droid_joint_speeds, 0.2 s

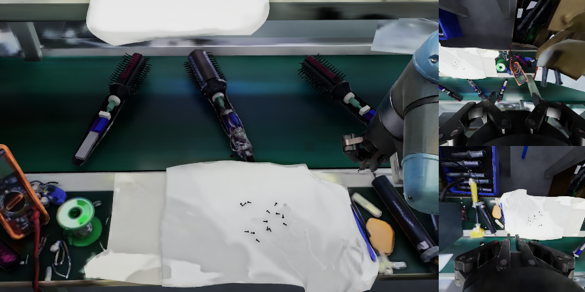R joints 78 -107 119 -118 -88 -10, 447 -250 254, 26 0 -97, 1 100 0, 14. L joints 73 -127 113 -104 -82 -15, 370 372 409, 48 2 -88, -1 100 1, 88. Camera -11 23 880, 62 -3 -78, -3 -100 1

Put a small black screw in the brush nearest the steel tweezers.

[0.47, 0.70, -0.13, -0.25, -0.14, 0.45, 0.84, 0.00, 0.00, 0.00, 0.00, 0.00, 0.00, 0.00]
